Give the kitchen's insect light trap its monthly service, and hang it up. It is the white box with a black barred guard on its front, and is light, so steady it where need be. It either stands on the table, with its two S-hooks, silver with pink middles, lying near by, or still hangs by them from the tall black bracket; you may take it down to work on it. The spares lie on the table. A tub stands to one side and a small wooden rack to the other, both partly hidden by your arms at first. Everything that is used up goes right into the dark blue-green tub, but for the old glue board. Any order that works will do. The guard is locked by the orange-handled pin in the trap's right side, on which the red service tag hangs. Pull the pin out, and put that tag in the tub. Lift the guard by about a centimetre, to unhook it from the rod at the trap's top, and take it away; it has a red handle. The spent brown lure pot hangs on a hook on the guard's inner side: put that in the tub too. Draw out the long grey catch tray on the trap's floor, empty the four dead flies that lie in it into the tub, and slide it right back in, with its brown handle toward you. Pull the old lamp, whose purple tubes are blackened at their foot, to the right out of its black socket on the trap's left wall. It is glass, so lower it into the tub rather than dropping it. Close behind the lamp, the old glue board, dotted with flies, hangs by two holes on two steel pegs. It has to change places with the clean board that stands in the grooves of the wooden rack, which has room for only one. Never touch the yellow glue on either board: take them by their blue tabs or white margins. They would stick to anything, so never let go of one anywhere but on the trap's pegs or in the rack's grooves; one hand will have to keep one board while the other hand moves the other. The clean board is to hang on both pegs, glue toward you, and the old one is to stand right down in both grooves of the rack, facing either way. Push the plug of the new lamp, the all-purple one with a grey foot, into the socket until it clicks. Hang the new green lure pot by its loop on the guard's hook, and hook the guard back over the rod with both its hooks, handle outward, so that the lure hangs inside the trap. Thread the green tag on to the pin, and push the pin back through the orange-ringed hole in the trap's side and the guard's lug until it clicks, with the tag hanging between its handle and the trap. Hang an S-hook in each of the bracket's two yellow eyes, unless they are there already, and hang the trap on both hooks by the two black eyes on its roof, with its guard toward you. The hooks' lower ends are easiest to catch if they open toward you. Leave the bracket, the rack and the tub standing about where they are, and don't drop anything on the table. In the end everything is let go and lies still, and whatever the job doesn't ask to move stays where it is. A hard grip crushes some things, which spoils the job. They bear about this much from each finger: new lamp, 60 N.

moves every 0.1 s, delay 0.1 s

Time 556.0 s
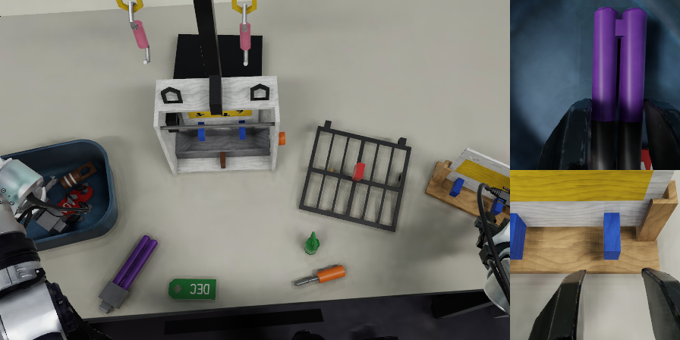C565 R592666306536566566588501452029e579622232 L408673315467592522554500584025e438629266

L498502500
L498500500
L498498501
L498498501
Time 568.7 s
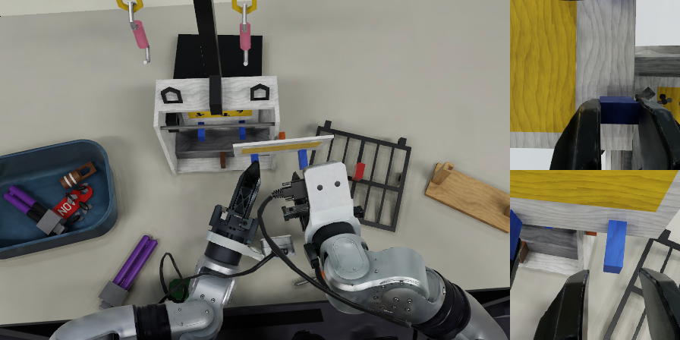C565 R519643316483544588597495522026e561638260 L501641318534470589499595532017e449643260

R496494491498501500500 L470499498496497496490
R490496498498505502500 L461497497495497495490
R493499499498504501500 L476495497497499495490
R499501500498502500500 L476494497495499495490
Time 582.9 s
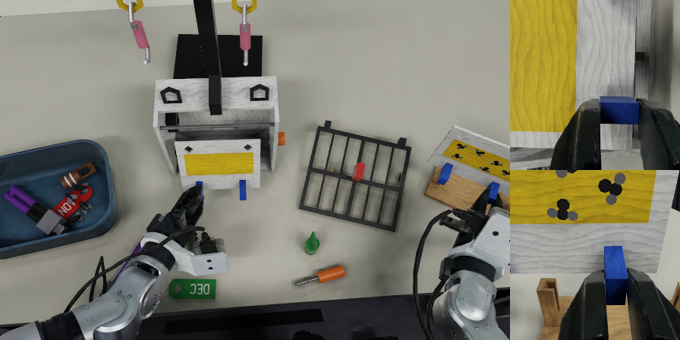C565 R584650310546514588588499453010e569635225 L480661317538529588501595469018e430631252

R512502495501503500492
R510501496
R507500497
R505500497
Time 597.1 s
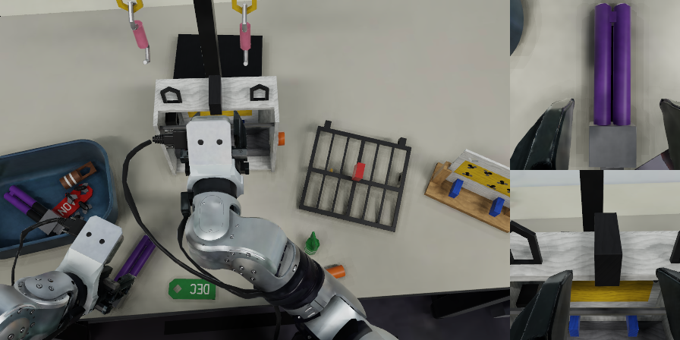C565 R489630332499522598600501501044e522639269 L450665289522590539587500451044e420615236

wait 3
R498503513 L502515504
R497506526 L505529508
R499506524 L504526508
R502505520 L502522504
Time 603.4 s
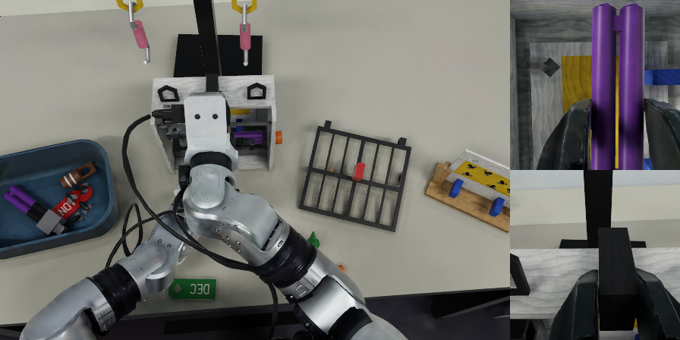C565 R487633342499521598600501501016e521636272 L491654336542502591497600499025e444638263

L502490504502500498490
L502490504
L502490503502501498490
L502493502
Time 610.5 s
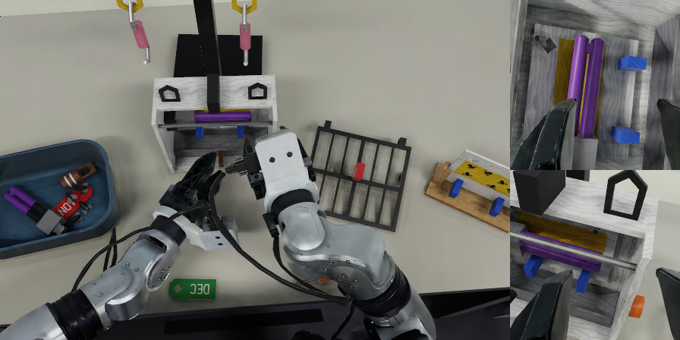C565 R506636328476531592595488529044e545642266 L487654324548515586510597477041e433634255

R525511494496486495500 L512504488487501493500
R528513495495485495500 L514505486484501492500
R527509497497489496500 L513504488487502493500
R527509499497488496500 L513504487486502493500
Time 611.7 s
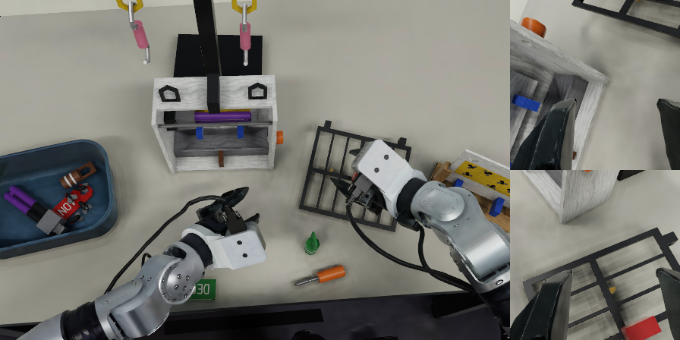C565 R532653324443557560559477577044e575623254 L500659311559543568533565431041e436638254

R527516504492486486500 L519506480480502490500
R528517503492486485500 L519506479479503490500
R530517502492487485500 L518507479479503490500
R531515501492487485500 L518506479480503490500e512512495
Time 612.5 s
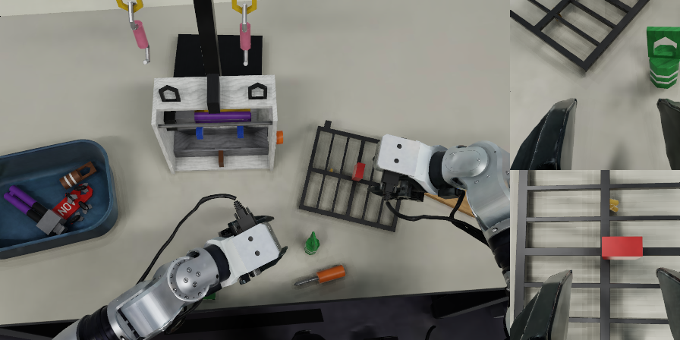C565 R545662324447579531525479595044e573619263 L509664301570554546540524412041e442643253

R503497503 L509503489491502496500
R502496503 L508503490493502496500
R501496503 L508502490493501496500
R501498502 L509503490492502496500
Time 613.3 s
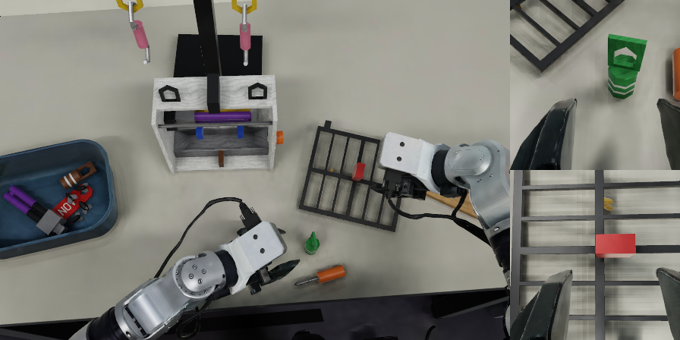C565 R545661325447578532526479594044e573619263 L513666297576554536541504409041e445646252

L505500494497502498500
L504500495
L504500495
L504500495
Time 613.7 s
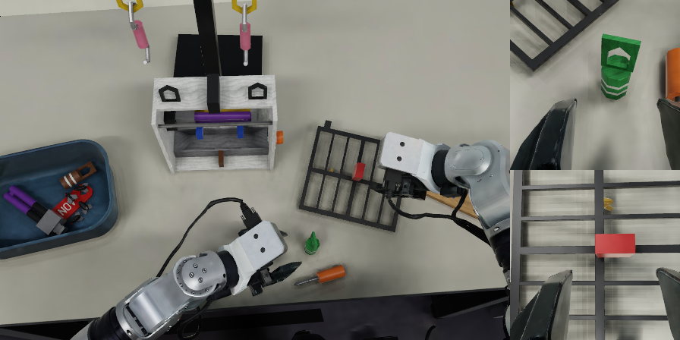C565 R545661325447578533526479594044e573619263 L514666296576554535541501409041e445646252

L503500496
L502500496
L502500497
L502500498
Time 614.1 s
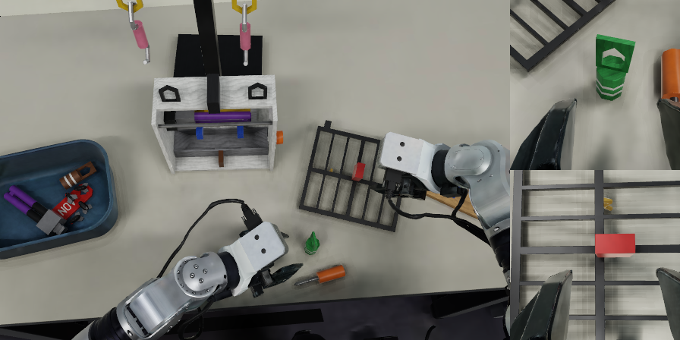C565 R545661325447578533526479594044e573619263 L514666295577554534540500408041e445646252

hold
hold
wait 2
R493510505502500500500 L511509506500494500500
R487520511505500501500 L521517512500489500500
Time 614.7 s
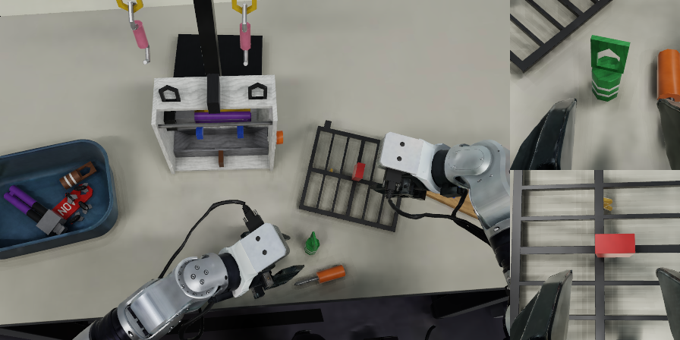C565 R545662325447578533527478594044e573619264 L515666295578554533540499408041e446646252

R490518508504500500500 L516517511501490501500
R495514506 L508517510501493503500
R495512504 L508514509501496503500
R496509503 L507510506501498502500
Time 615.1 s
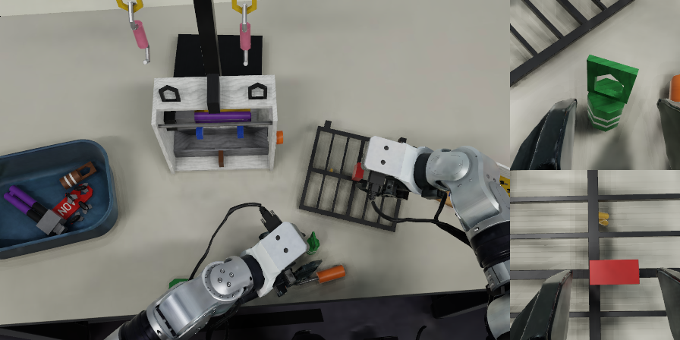C565 R541667328446576536528475593044e570623265 L522671298575553540548497412041e453649251

R498503502 L502505504
R499500501501499500460 L499502502501499501460
R498500500501499500460 L499501502501499501460
R498500500501499500471 L499501502501500501473
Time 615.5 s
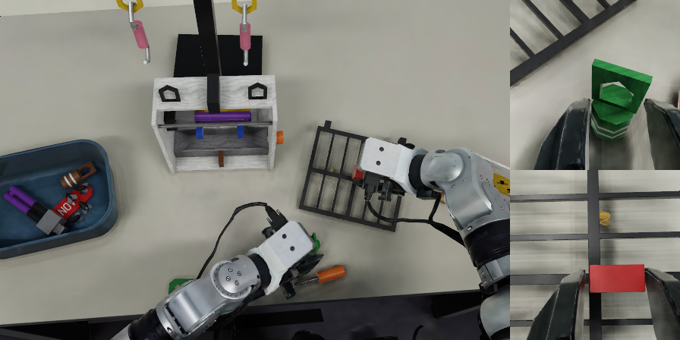C565 R541669328447576537528475593027e569624266 L523672299574553541549498413024e455650252

R499500500500499500478 L499501501501500501480
R499500499500499500478 L499501501501500501480
R499500500500500500478 L499501501500500501480
hold
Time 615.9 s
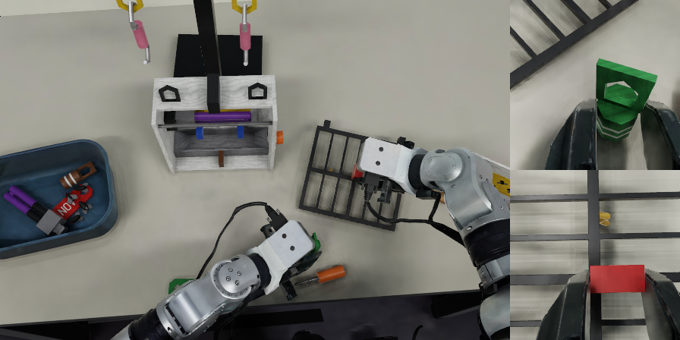C565 R540669328446576537527474593024e569624266 L523672299574553541550499413021e455650252

hold
R500483500 L499483500
R500465500 L499465500
R499456494507498502490 L486453497500506499490
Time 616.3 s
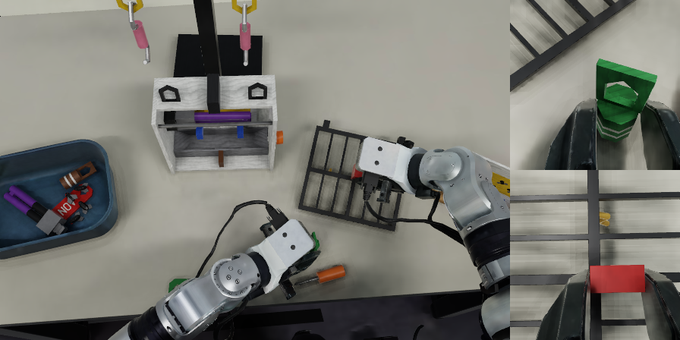C565 R540667328447577536526475593024e570623265 L522670299572555541550500413021e454649253

R498457490513496504490 L473454493499512499490
R495467487516494504490 L465464492499515499490
R493472490517494504490 L468468491499515498490
R495476492517495504490 L471472492499514498490
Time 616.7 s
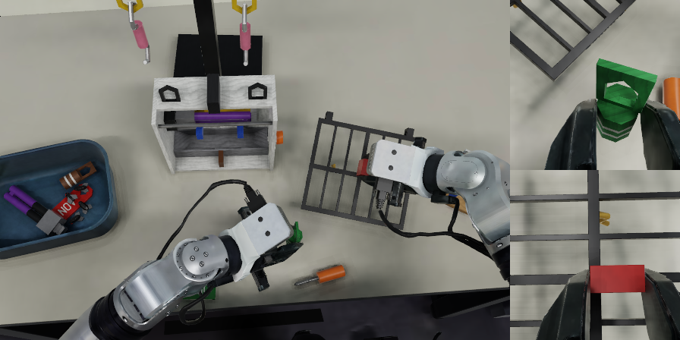C565 R539656324443570542523465591024e575618259 L513656298577556532538501408020e447643258

R496478492517495503490 L472470493500514497490
R496478492517495502490 L471471493500515497490
R496479492516495502490 L471471494500514497490
R496481492516495502490 L471471496500514497490
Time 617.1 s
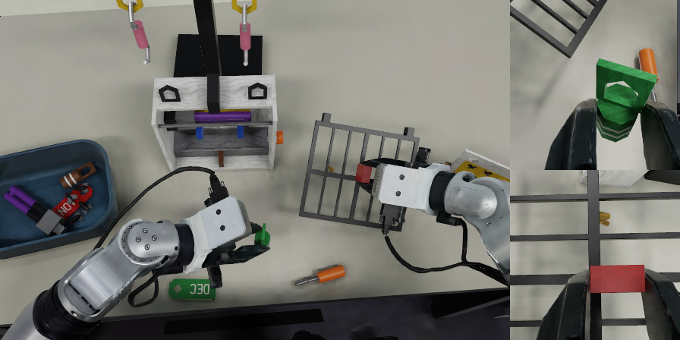C565 R538650320437560550520450584024e578617252 L502648295581556517521499402020e436635258

R497482491517495501490 L469471496500513498490
R497483491517495500490 L469471497500513498490
R495483490519494500490e502501484 L481479499501508497490
R494484488521493500490e501504484 L492487502501503497490
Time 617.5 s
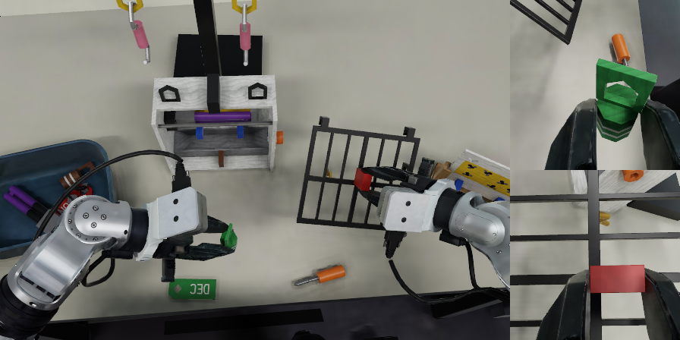C565 R536646316433549556517436575024e580616246 L492641293582556503505498400020e429627256

R492485487522491500490 L497492502
R489486486522490500490 L497494503
R488490486522489500490 L498494503
R488493486521489499490 L498495503
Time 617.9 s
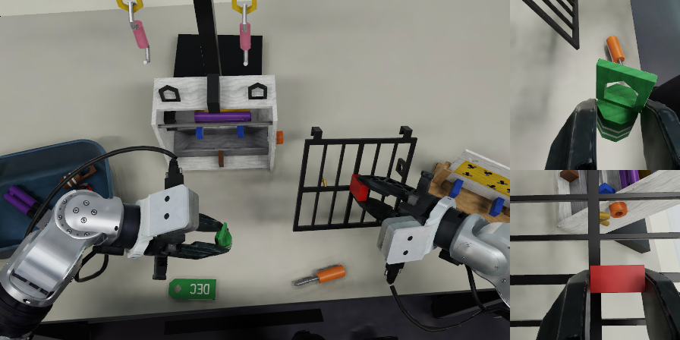C565 R533642311427534559510419558024e580618241 L491639292583555501503498400020e428626256

R487496486519487499490 L499496502
R487498486517486498490 L499497502
R485500487516485499490
R484501487514484499490
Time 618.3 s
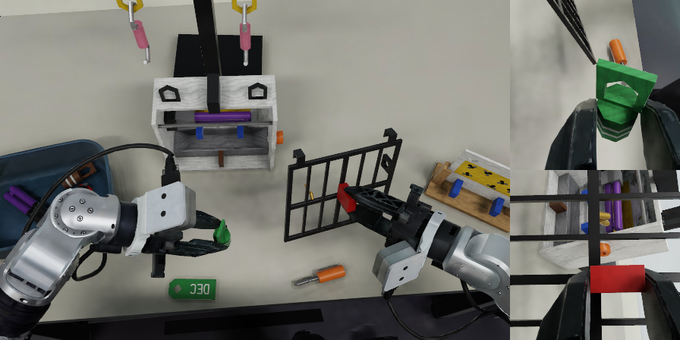C565 R527640307418521553502408538024e578623241 L491638293584554502503498400020e428626256

R483502487512482499490
R483502488510481500490
R483501488508480501490
R483500488506480501490
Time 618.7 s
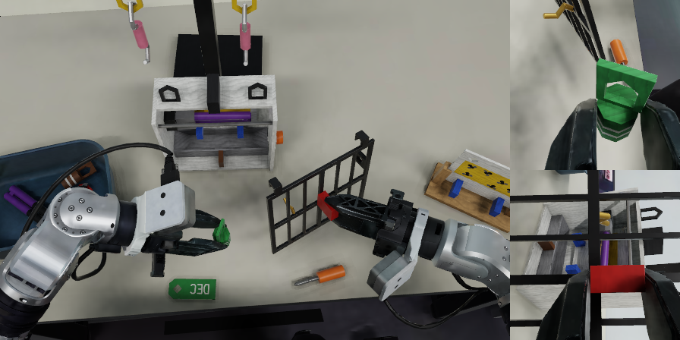C565 R521639303408513536494402521024e576627248 L491638293584554502503498400020e428626256

R483499489505480502490
R483498490504480503490
R484497490503479504490
R485496490503479504490
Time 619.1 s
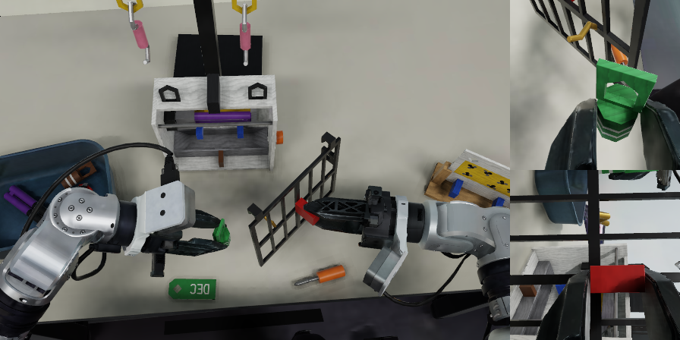C565 R513637300401508513493401510024e571629258 L491638293584554502503499400020e428626256

R487496491502481504490
R490496492501484503490
R493500493500487500490
R498503496499492499490
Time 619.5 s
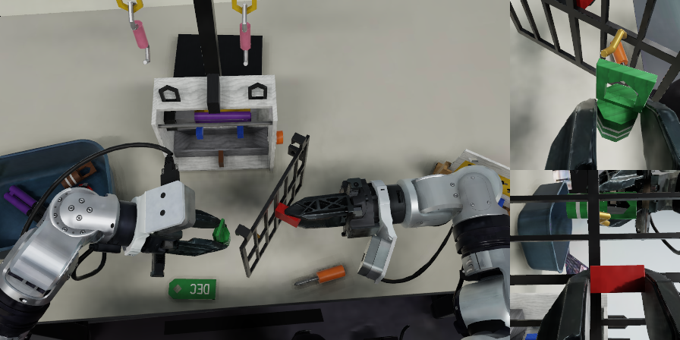C565 R507633297401502489498400504024e565627269 L491638293584554502503499400020e428626256

R499502497499494500490
R498499498500494501490
R496497498501492501490
R495497498501491502490
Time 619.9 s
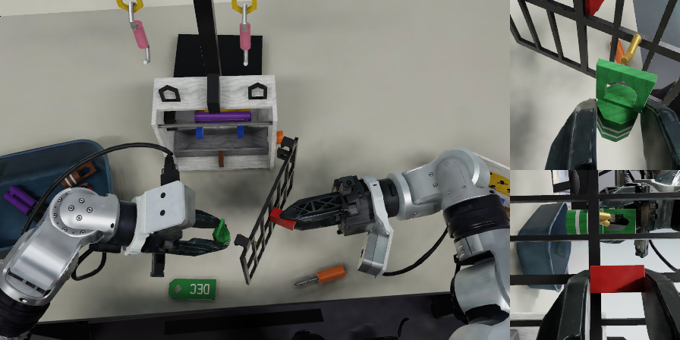C565 R506633296402501480498400502024e563623273 L491638293584554502503499400020e428626256

R494498497500492502490
R497501498500495501490
Re500494503
Re501494501
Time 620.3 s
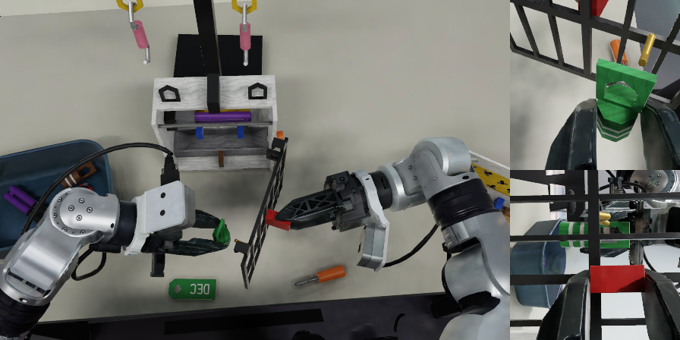C565 R505632295404500472500400501024e561621276 L491638293584554502503499400020e428626256

R500498501
R501497502
R502496502
R501497502
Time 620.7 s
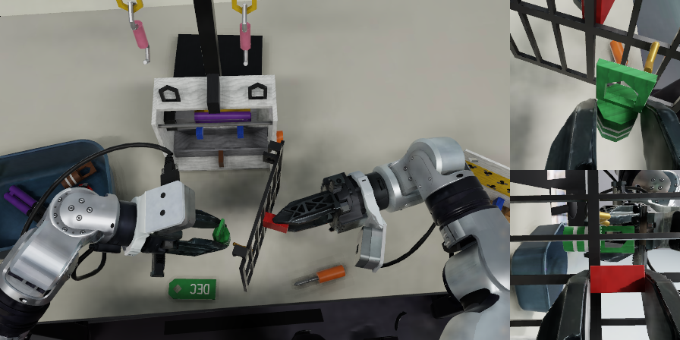C565 R504633295404500471500400502024e560620277 L491638293584554502503499400020e428626256

R500498501
hold
hold
hold
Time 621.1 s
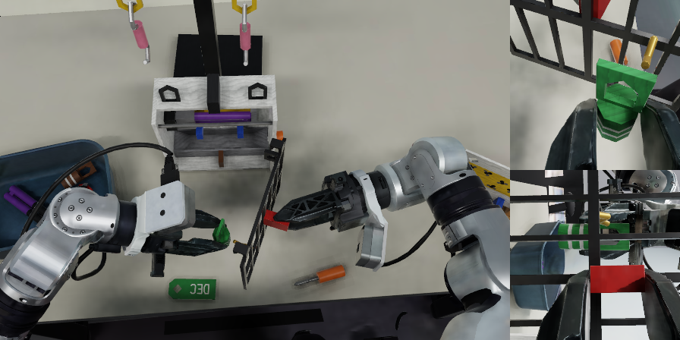C565 R504632295404499471501400502024e561620276 L491638293584554502503498400020e428626256

L503501496502501499490
L507502492503502497490
L506501492502502497490
L504500497
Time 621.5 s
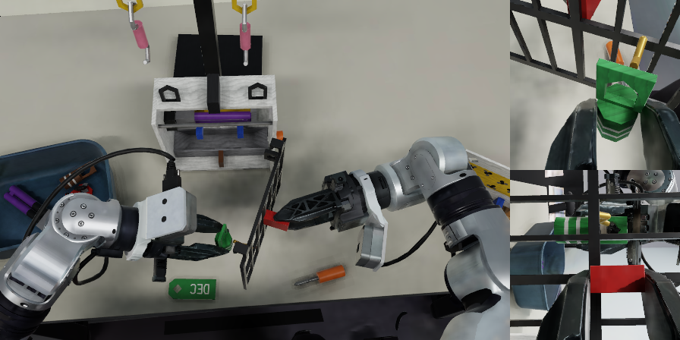C565 R504632295404499471500400501024e561620276 L492639291585553501502499400020e428627255

L506500498
L510501496
L509502496
L509502495
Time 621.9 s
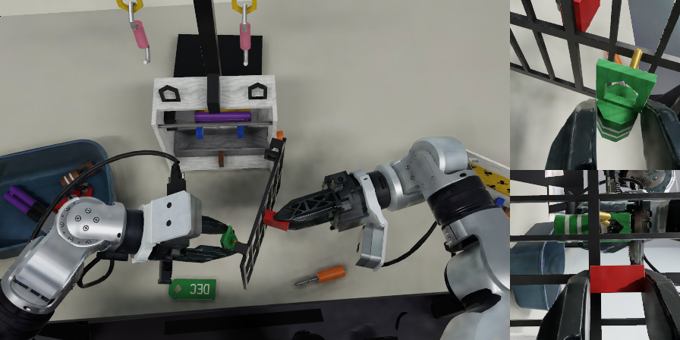C565 R504632295404499471500400501024e561620276 L493638291585552502502501400020e429628255

L508502495
L509502494
L506505496
L504506497
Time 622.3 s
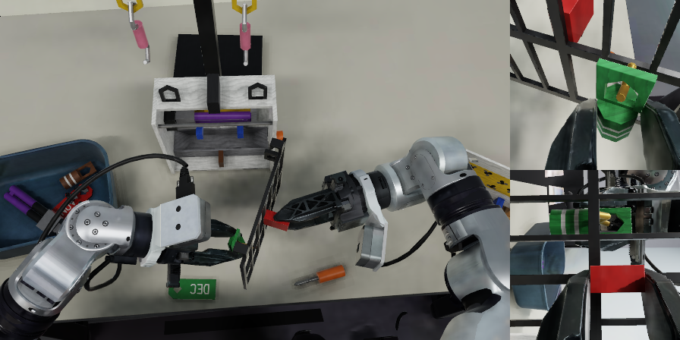C565 R504632295404499471500400501024e561620276 L496639290585552502502501400020e429628256

L503508498
L502508499
L501507500
L501505500
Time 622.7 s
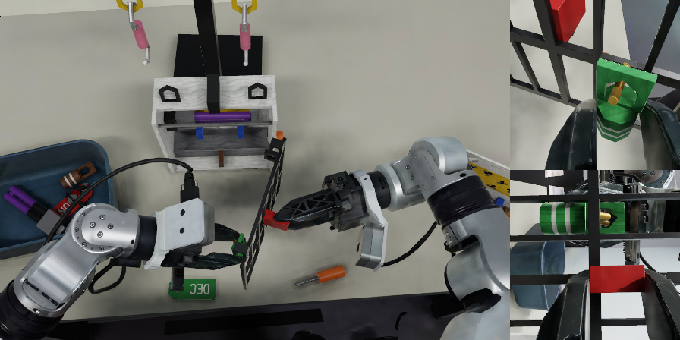C565 R504632295404499471500400501024e561620276 L496640289586551501501500400020e430629255

L501503500
L501503499
L501503499
L501503499
L501502500
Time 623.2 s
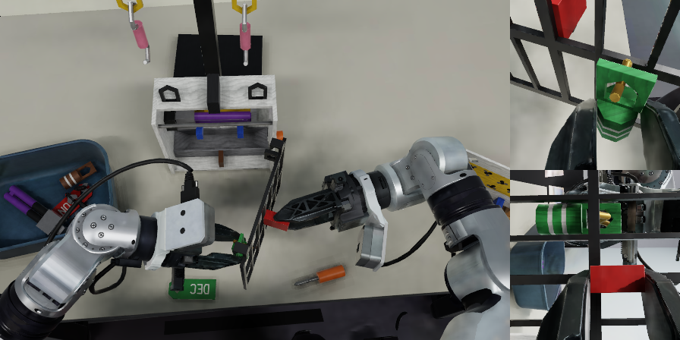C565 R504632295404499471500400501024e561620276 L497641289586552501501500400020e430629255

hold
hold
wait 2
L500500500501500500514
L500500500501500500510
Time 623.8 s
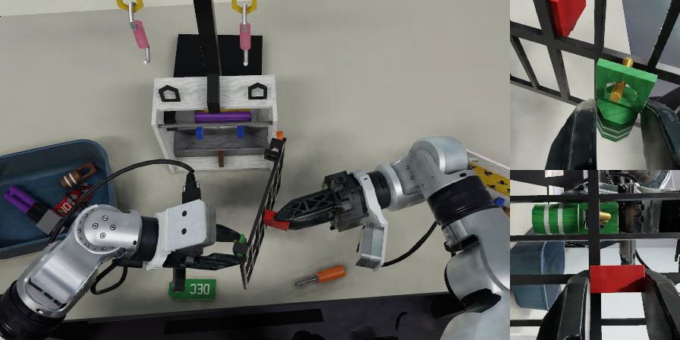C565 R504632295404499471500400501024e561620276 L497641289586552501501500400021e430629255

L487493500500499500507
L474485500500498500500
Re503492501 L467479501
Re503490501 L471482505501491497500
